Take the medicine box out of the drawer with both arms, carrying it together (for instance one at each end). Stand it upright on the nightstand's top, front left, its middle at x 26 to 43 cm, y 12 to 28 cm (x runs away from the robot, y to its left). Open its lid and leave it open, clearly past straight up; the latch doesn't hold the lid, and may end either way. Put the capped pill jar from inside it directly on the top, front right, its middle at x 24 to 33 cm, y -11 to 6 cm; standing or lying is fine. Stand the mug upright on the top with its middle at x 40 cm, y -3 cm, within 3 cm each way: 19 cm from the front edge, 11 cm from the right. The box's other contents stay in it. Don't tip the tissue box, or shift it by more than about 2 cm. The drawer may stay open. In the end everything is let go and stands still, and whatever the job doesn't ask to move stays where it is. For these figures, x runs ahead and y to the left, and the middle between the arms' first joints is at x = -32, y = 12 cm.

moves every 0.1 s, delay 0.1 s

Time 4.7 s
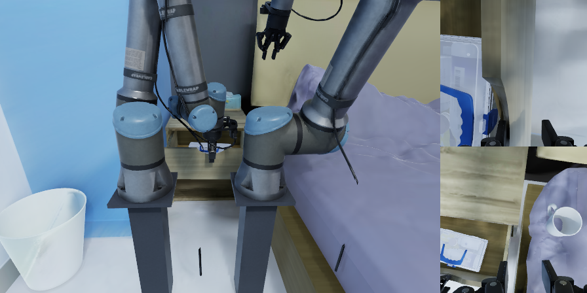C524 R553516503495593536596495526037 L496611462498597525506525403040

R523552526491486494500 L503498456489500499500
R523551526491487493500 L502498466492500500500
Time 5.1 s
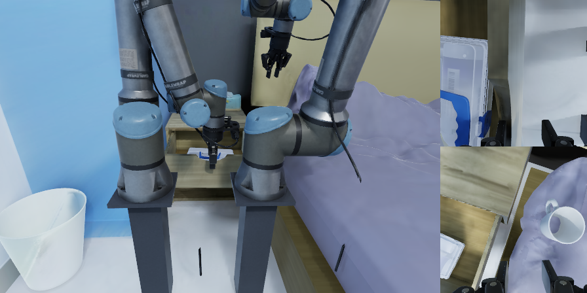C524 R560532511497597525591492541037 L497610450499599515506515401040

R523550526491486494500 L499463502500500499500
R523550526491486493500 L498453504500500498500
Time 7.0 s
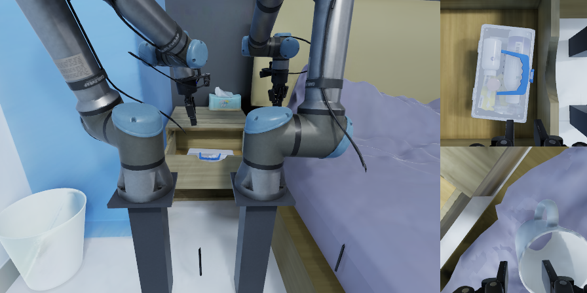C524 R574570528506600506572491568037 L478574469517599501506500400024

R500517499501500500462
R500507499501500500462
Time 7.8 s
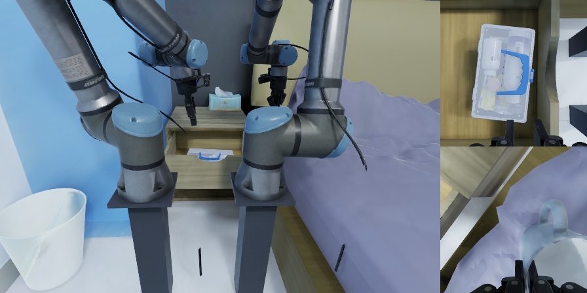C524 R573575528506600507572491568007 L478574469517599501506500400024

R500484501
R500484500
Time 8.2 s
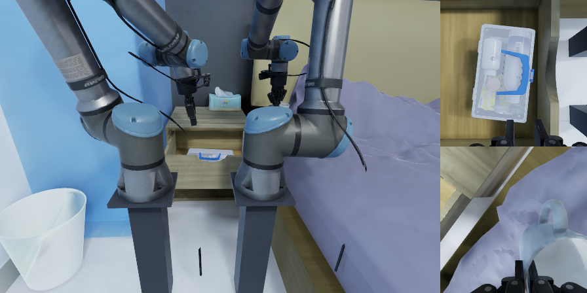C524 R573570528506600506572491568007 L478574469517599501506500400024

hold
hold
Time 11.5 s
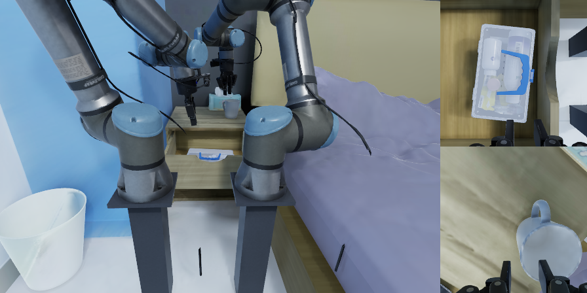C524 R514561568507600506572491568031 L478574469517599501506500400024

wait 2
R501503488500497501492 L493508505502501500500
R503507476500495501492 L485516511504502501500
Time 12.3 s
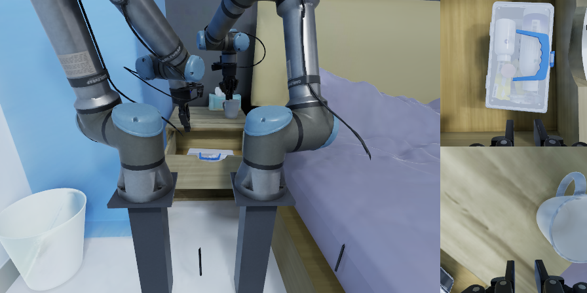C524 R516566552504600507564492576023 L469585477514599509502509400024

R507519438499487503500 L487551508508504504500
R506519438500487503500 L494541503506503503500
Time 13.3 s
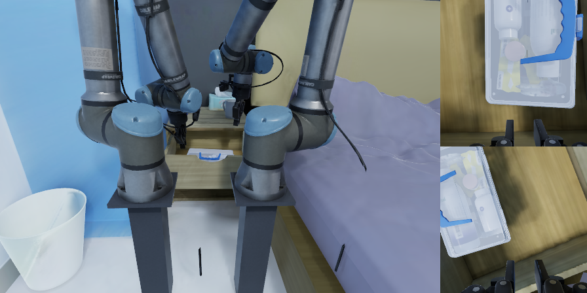C524 R523583495492600503529499596023 L465603480509598519496519402024

R506535449499485503500
R504545459499485503500
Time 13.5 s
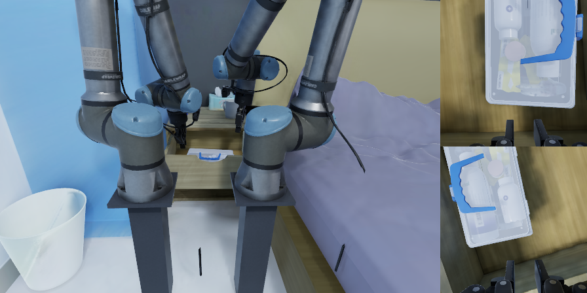C524 R524588482489599502518500598023 L465603480509598519496519402024

R502547477499488503500
R501540488499491502500
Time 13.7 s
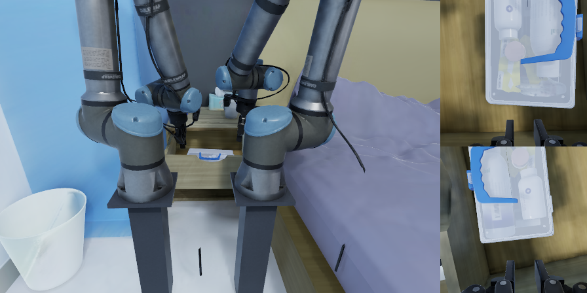C524 R524597477487599501510500600023 L465603480509598519496519402024

R500523498499495501500
R501510498
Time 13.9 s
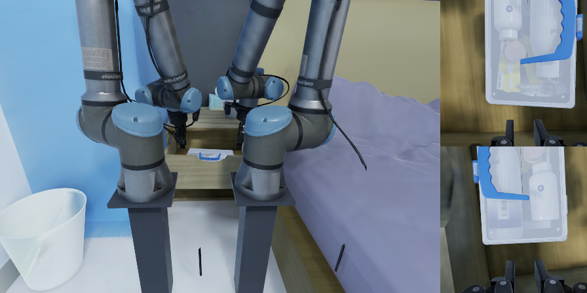C524 R524602476486599500506501600023 L465603480509598519496519402024

hold
hold
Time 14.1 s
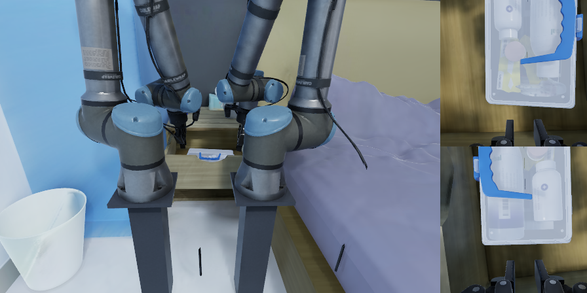C524 R525603476486599500505501600023 L465603480509598519496519402024

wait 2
R498506501 L499507500
R495512502 L498513501
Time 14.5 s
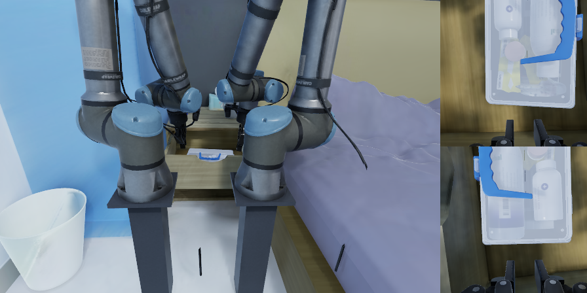C524 R525603476486599499505501600023 L465603480509598519496519402024

R495521502 L498522500
R498525501 L498526499
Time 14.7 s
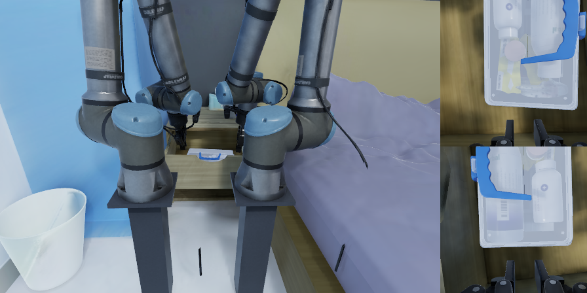C524 R523606477486599499505501600023 L465606480509598519496520402024

R499523500 L500523498
R497517500 L501517499
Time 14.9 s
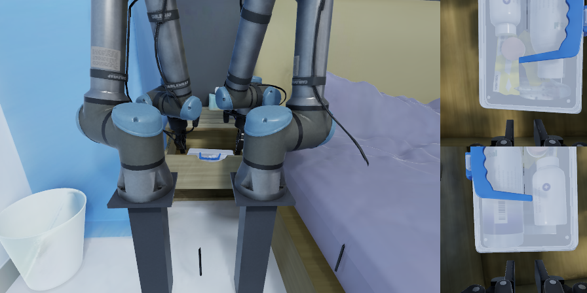C524 R523610477486599499505501600023 L465610480509598519496520402024

R495508500 L504508499
R493504500 L505505499
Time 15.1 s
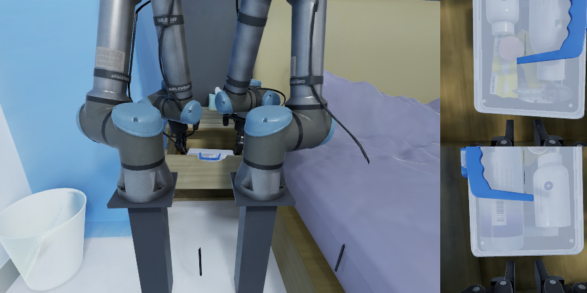C524 R523613477486599499505501600023 L465613480509598519496519402024

R497500507500497500500 L505501500500496500500
R500500514500494500500 L504501501500493500500
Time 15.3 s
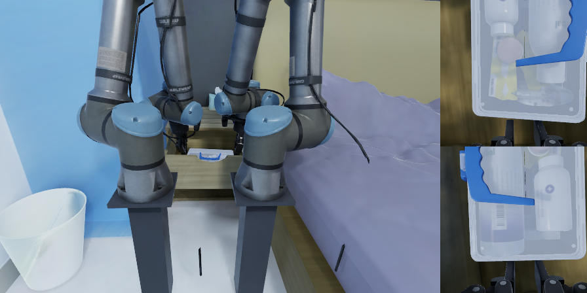C524 R522613477487599499505501600023 L466613480509598519496520402024

R502499525500489501500 L506500502500489500500
R502500529500487501500 L507500504500488500500
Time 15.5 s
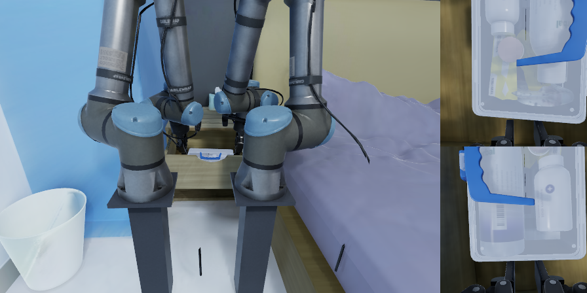C524 R523613480487599499500502600023 L466613480508598519502519402024

R503500533500486501500 L509500505500486500500
R502500533500486500500 L510499505500486499500
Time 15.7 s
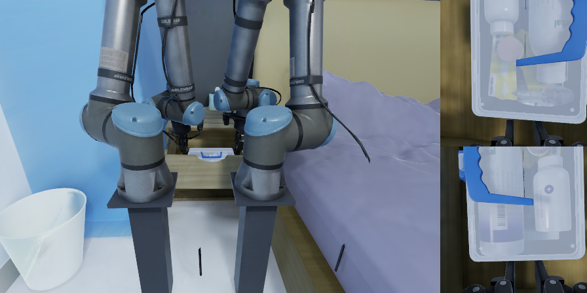C524 R524613485487599497492501600023 L467614481506598520509519402024

R502500528500488500500 L510499505500488499500
R501500523500490500500 L509499505500491499500
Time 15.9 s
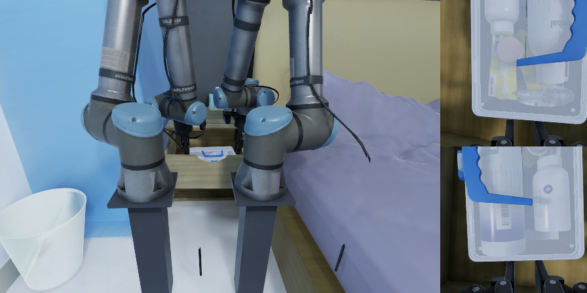C524 R524613492488599496481501598023 L469614482504598520520519404024

R502500513500495501500 L503499503501495500500
R503500507 L499499501
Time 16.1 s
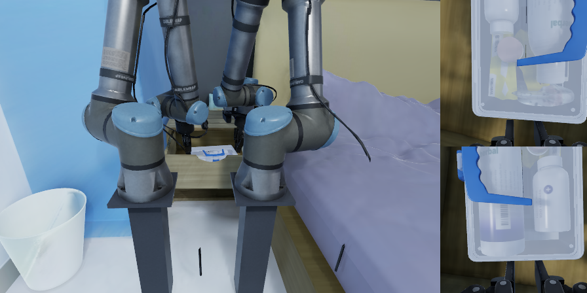C524 R525613495488599496478501598023 L469614482503598520523519405024

R505500499 L495499499506500499500
R507500496 L494500499510500499500
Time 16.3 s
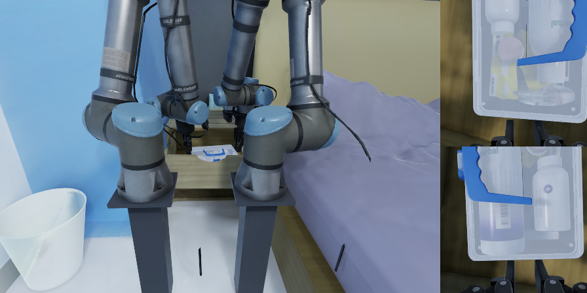C524 R525613496487599496477501597023 L469613482503598522524520405024

R505500496 L495501498509500499500
R502500499 L497501499504500500500
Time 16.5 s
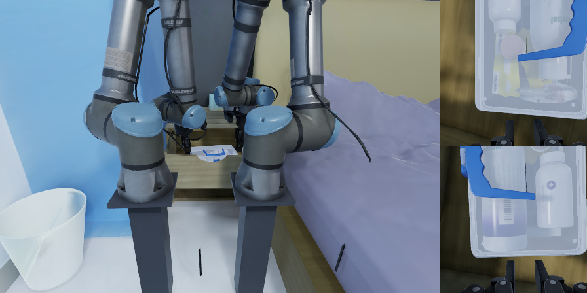C524 R527613495487599495477502597023 L468613482504596528524526407024

hold
hold
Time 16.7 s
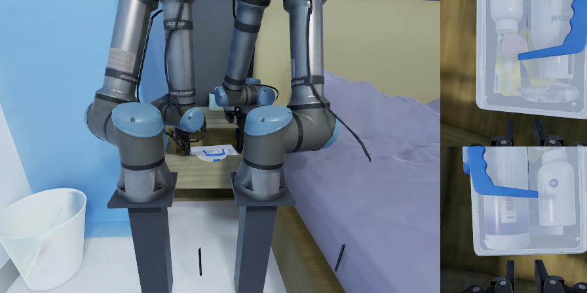C524 R527613494487599495477501597023 L468613482505595530524528407024

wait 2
R500509501 L498511500
R501517501499499499500 L497522500
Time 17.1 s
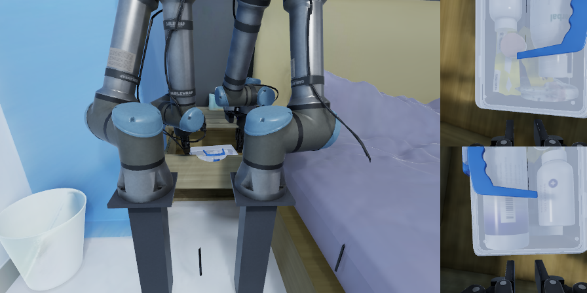C524 R527614495487599496477501597023 L468614482505595530524528407024

R499519500 L499524500
R498514500 L502516501
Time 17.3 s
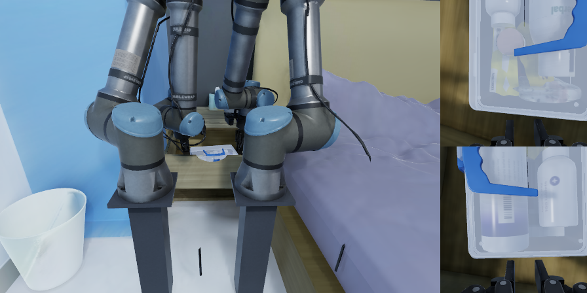C524 R527618495488599495476502597023 L467619482504595530524528407024

R495506499 L505506502
R495503498 L506502502
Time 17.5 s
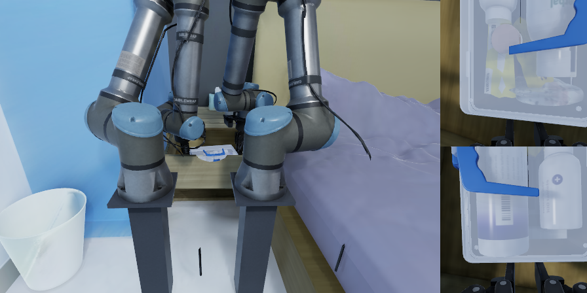C524 R526619495488599495476502597023 L468621482504595530524528407024

R495500498 L506499501
R496499499 L505499501
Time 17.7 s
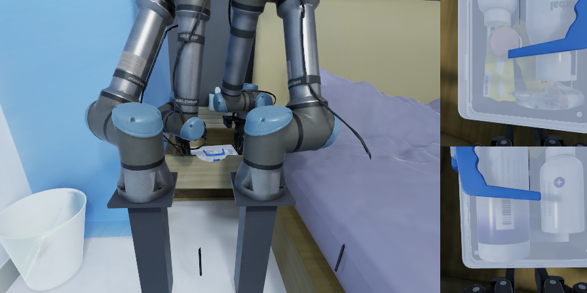C524 R525619495488599495476502597023 L469621482504595530524528407024

R497493499 L504493502
R497486500 L504486503
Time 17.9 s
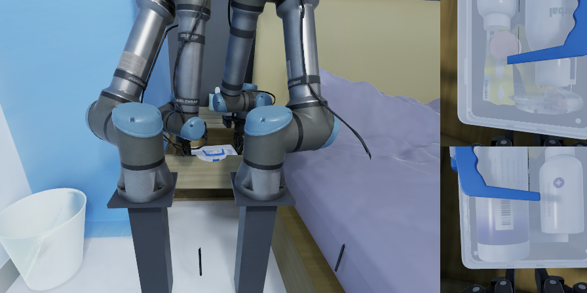C524 R525619494488599495476503597023 L469621482504595529524528407024

R497476502 L504475505
R497471503 L504470505
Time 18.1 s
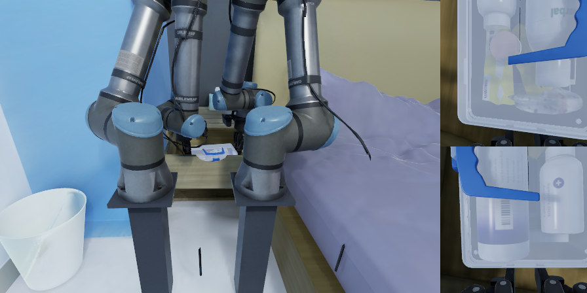C524 R525616494489599494477503597023 L469617482503596529524527407024

R497472503 L504471505
R497477502 L504476505
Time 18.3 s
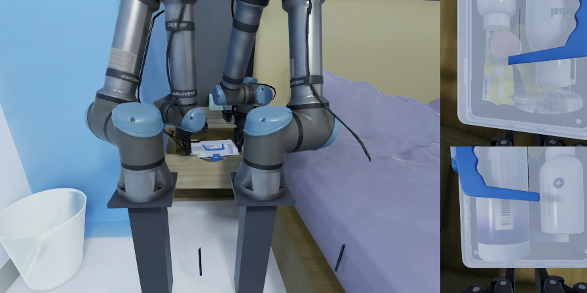C524 R525610495489599494477503597023 L469612483503596529524528407024

R497487502 L504486504
R497493501 L504492503
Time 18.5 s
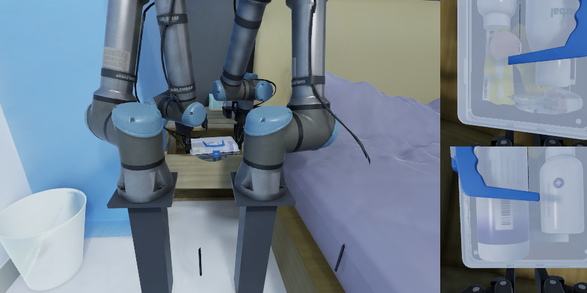C524 R525607495489599495477503597023 L469609483503596529524528407024

R497498500 L504498502
R498499500 L504498502
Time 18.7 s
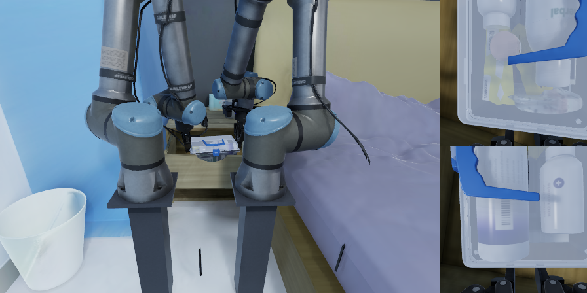C524 R525607495489599495477503597023 L469609483503596529524528407024

R497499500 L504498502
R497499500 L504498502
R497499500 L504498502
R497499500 L504498502
R497499500 L504498502
R497499500 L504498502
R497499500 L504498502
R497499500 L504498502
R497499500 L504498502
R497491503 L504490503501499499500
R496482505500498501500 L504481503501498499500
R495467509500496501500 L503466504501496499500
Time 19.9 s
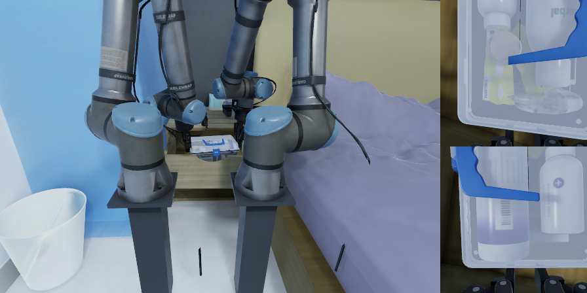C524 R525606496489599494476503597023 L469607483503596529525528407024

R494458512500494501500 L503457504501495499500
R493449515501494501500 L503448505501494499500
